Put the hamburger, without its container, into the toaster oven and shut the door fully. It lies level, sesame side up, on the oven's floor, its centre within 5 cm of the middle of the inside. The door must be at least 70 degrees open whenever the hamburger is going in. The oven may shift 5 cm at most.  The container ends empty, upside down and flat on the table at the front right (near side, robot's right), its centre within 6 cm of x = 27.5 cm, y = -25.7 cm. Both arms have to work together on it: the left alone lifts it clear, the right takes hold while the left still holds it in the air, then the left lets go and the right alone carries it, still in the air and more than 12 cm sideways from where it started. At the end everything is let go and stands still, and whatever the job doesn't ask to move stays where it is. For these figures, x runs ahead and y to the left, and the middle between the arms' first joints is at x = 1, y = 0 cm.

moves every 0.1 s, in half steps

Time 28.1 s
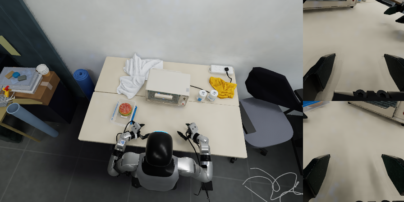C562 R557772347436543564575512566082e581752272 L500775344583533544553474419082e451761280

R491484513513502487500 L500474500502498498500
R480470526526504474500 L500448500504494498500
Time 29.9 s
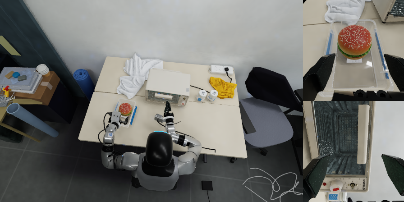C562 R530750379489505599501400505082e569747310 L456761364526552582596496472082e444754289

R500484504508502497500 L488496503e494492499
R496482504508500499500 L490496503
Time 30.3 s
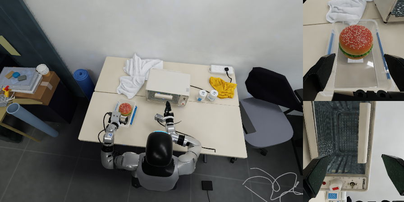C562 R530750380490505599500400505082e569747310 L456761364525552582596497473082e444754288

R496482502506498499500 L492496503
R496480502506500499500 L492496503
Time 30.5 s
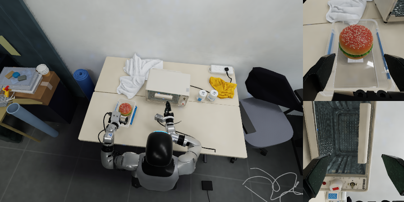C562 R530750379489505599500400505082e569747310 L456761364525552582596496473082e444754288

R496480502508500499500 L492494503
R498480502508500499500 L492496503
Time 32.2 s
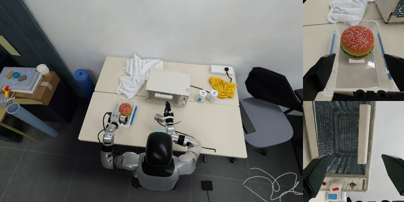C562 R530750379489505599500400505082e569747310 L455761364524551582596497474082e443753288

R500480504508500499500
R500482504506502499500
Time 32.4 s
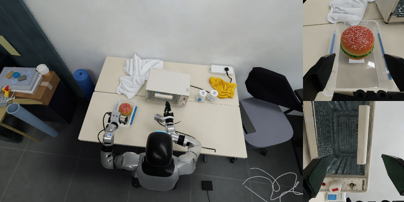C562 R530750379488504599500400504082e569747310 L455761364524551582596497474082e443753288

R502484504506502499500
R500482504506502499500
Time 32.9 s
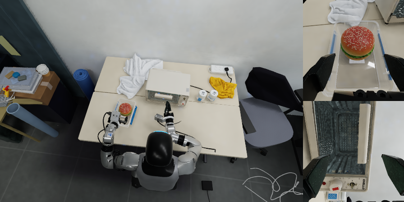C562 R530750380489505599500400505080e569747310 L455761365524551582596497474082e443753289

R505472530506500499494 L504530520484500503500
R508470545506500501488 L504552526480500506500
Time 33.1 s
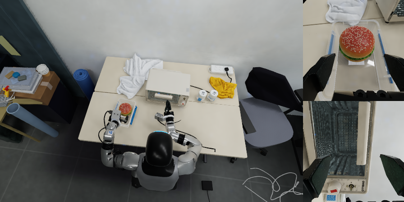C562 R530749382489504599500400504074e568747311 L456763367524555580596497473082e443753292

R507470554506500501488 L503566528478498506500
R509476551506502501488 L504564528486498505500
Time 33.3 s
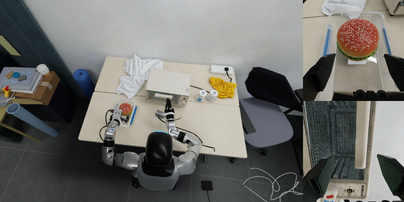C562 R531748386489504599500400504065e568745312 L456769369523560576596496474082e444752294

R506478546506500501488 L504556526494498505500
R505480536506500501488 L506536528
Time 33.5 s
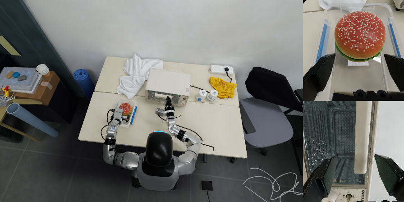C562 R532748390489504599500400504056e567745314 L457773371522562576597497474082e445753296

R504480528506500501488 L509516533
R500478518506500501492 L508508527
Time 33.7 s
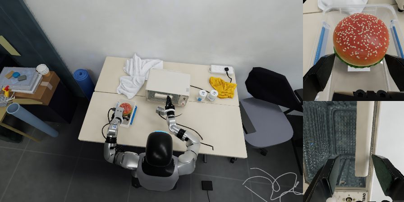C562 R532749392489505599500400505048e567744314 L457774374521562576597498475082e446753298

R499478510506500501500 L508506519
R497478506506500501488 L505504510500500500494
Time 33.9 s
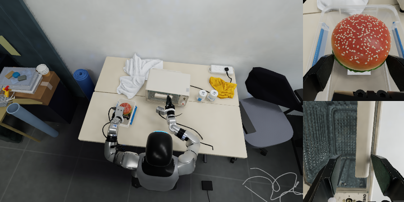C562 R533749392489505599500400505046e566744314 L457775375521562575597498475082e446753299

R499476506506500501494 L505500506500502500494
R499478506506500499488 L504500504500502500488
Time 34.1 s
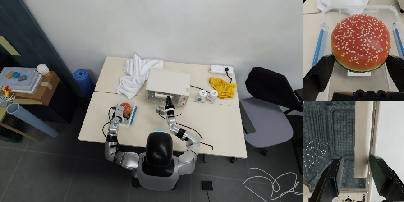C562 R532748392489504599500400504036e566744314 L457775376521562575597498475079e446753300

R499480506506500499488 L504500502500502500488
R498482504504500500488 L502498502502500500488
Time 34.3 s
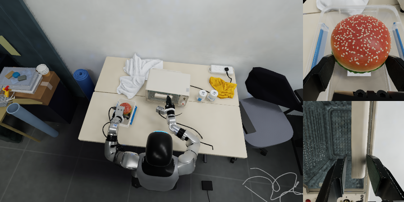C562 R532747392489502599500400502027e566744314 L458775376521562575597497475077e446753300

R498488504502500500488 L502498502502500500488
R498490504502500500488 L502498502502500500494
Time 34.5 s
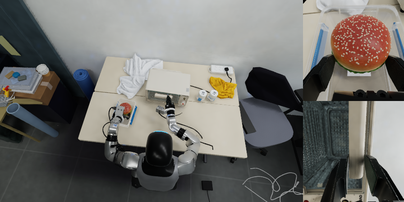C562 R532746392489502599501400502022e566744315 L458775376521562575597497475077e446753300

R498494504500500500488 L504498502502500500494
R498494504500500500494 L504498502502500500494
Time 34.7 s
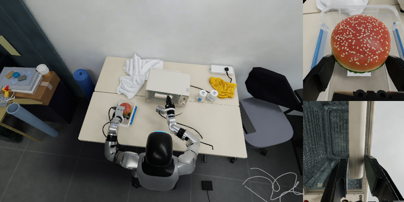C562 R532746392489502599501400502022e566744315 L458775376521562575597497475077e446753300

R498494504500500500494 L504498502502502500504
R498494504500500500494
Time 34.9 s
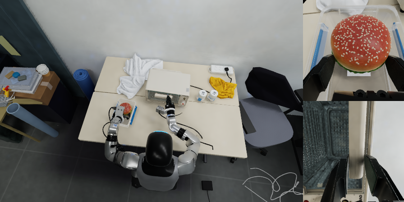C562 R532746392489502599501400502022e566744315 L458775376521562575597497475077e446753300

R498494504500500500504
R500494504
R498494504
R498494504
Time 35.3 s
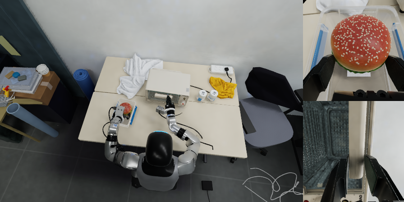C562 R532746392489502599501400502022e566744315 L458775376522562575597498474077e447753300

R498494504
R498494504
R498494502
R498494502
R498494504
R498494504
R498494504
R498494504
R497498488
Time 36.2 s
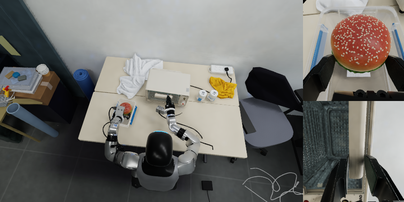C562 R532746392489502599501400502022e567744314 L458775376522562576597498474077e447753300

R496504472
R492510453
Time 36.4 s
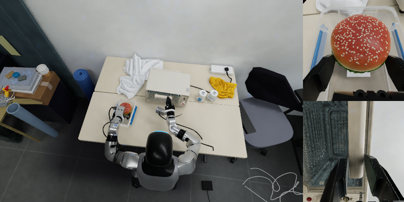C562 R532747389488501599501400501024e567745313 L458775376522562576597498474077e447753300

R489518441
R488526439
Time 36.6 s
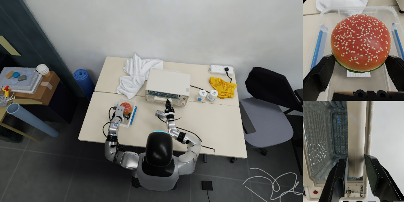C562 R531748384488500599501400501025e568747311 L458775376522562576597498474077e447753300

R488532439500500498504
R489540443
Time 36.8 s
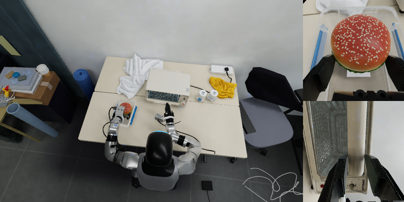C562 R530751379488500599501400500026e569749308 L458775376522562576597498474077e447753300

R489546445
R490546455
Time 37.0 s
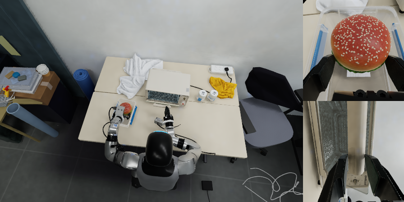C562 R530754374488498599501400498026e569752306 L458775376522562576597498474077e447753300

R493546463
R494532478
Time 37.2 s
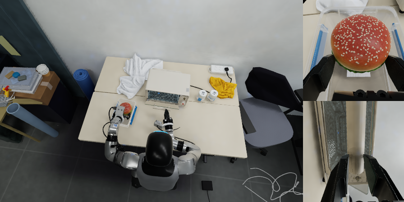C562 R529756371488497599501400497021e568754304 L458775376522562576597498474077e447753300

R497522492494500499504
R497514492490500499540
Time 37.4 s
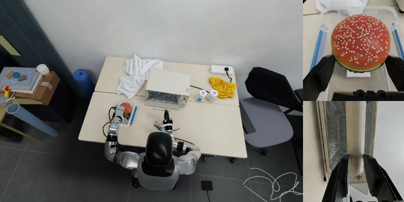C562 R529757371488499599501400499027e568754303 L458775376522562576597498474077e447753300

R497512484488502499540
R496500478492500499540
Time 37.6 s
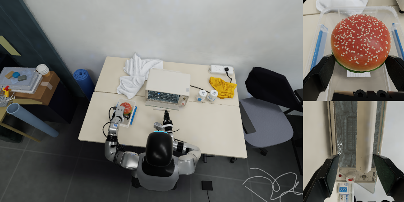C562 R529760369489506599501400506059e568754303 L458775376522562576597498474077e447753300

R494482476500500500528
R495474492498500500515
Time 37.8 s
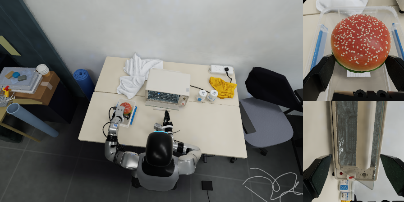C562 R529760367489507599500400507076e569754303 L458775376522562576597498474077e447753300

R497466508498500502505
R503474538496500502500
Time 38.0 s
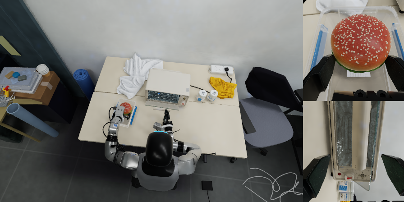C562 R529758368489510599501400510081e569752305 L458775376522562576597498474077e447753300

R508490562494500503500
R509508551490500503494
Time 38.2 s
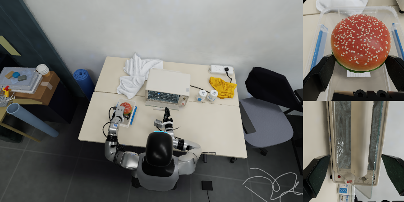C562 R529759373489513599501401513080e569751306 L458775376522562576597498474077e447753300

R504518528488500503494
R495526494488500503488
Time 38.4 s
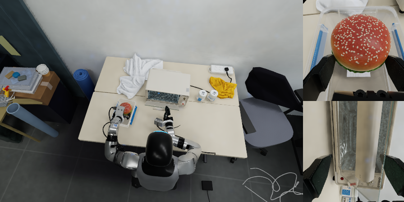C562 R530761375488516598502401517074e569751306 L458775376522562576597498474077e447753300

R496534474486500503488
R495548468484500503488
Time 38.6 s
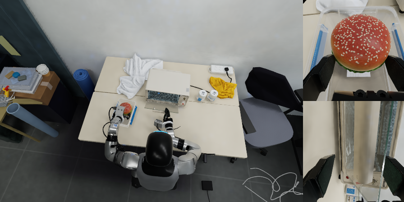C562 R529765372488522597503403522065e569752305 L458775376522562576597498474077e447753300

R494550472484500501488
R494542482488500501488
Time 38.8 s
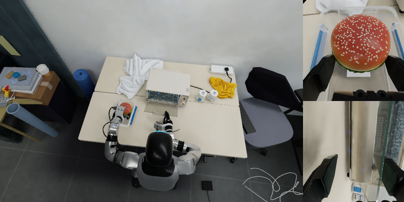C562 R529770370489527596504404528056e569754303 L458775376522562576597498474077e447753300

R493538489492500501489
R495530492494500501493
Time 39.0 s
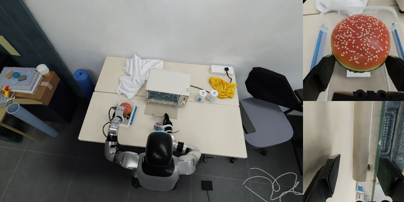C562 R529774368489531595504405531048e568755302 L458775376522562576597498474077e447753300

R495520494496500500500
R491506471
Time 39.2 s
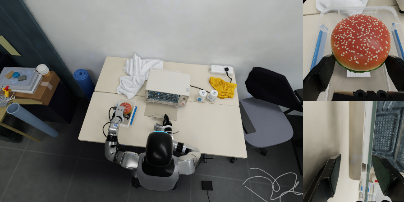C562 R529776367489532594505406533047e568756301 L458775376522562576597498474077e447753300

R485498445
R492480432499498516500
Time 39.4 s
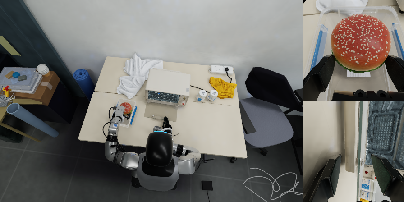C562 R529776362489532594506406533046e569756299 L458775376522562576597498474077e447753300

R504462433495498533500
R520438450491500559500 L498488496502500500500
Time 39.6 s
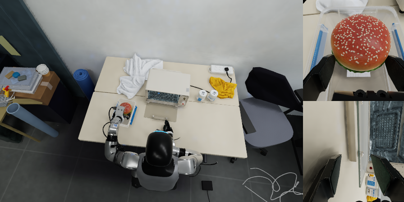C562 R530775356486536592516409538046e572757293 L458775376522562576597498474077e447753300

R529416467491506577500 L497476494504500498500
R524436482488512589494 L497458490508498497500
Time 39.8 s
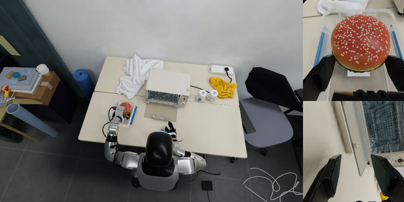C562 R533770352480537591538418542045e575757286 L458772376522560577597498474077e446753299

R519460492486518592494 L497448488512500495500
R520484500484524590488 L495440486514500497500
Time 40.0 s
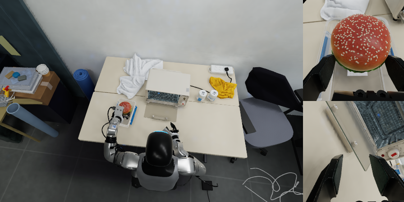C562 R535769351476537590562435544039e573759278 L458768375523557579596498474077e446753298

R522496502482526588488 L495438488514502497500
R522506500480526586488 L495434492516504495500
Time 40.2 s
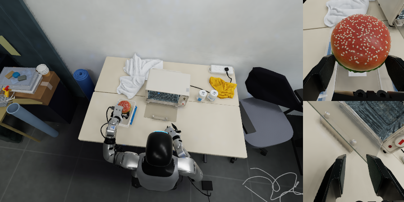C562 R537769351474537589581458541030e569761272 L457762374524553582596498473077e445752298

R522514498476524587488 L495436492516504495500
R516510499482520570488 L497448492512504495500
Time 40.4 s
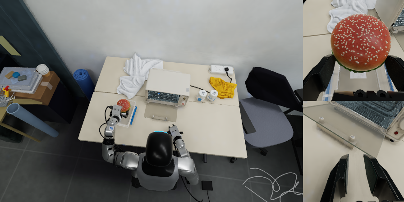C562 R540771350472536589592483536021e564763268 L457757374525548584596498472077e444751297

R512508497487514553488e458510482 L499460494508504495500
R504502498493506529490 L498480496
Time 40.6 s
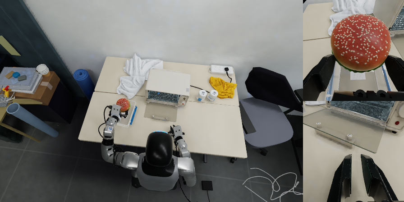C562 R541772350472535589595497531012e561763267 L457754373526546585596498471077e443750297

R498500498497502512492 L500490498
R494500499498498502494 L500496500
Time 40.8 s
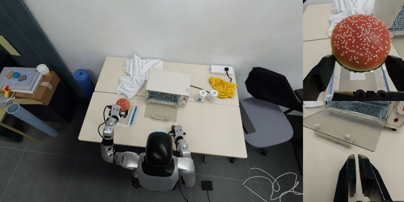C562 R542772350472536589595500530003e560764267 L457753373527546585596498471077e443750297

R490498499500498502495
R490498497
